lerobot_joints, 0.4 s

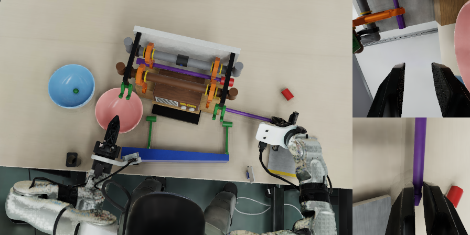R joints -29 -64 28 17 -5 -8 39, 346 -248 24, 59 29 -75, 80 -8 59, 9. L joints -28 77 -84 -50 21 75 51, 264 172 123, 99 -13 6, 8 20 -98, 29. Camera 77 -5 940, 26 3 -97, 13 -99 0
{"right_j1.pos": -29.3, "right_j2.pos": -63.8, "right_j3.pos": 28.2, "right_j4.pos": 16.7, "right_j5.pos": -5.3, "right_j6.pos": -7.6, "right_j7.pos": 39.0, "right_grip.pos": 11, "left_j1.pos": -27.5, "left_j2.pos": 77.2, "left_j3.pos": -83.6, "left_j4.pos": -49.9, "left_j5.pos": 20.8, "left_j6.pos": 74.9, "left_j7.pos": 51.3, "left_grip.pos": 35}

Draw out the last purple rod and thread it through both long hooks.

{"right_j1.pos": -28.7, "right_j2.pos": -65.0, "right_j3.pos": 25.5, "right_j4.pos": 41.9, "right_j5.pos": -7.3, "right_j6.pos": -34.3, "right_j7.pos": 31.1, "right_grip.pos": 0, "left_j1.pos": -27.5, "left_j2.pos": 77.2, "left_j3.pos": -83.6, "left_j4.pos": -49.9, "left_j5.pos": 20.8, "left_j6.pos": 74.9, "left_j7.pos": 51.4, "left_grip.pos": 35}
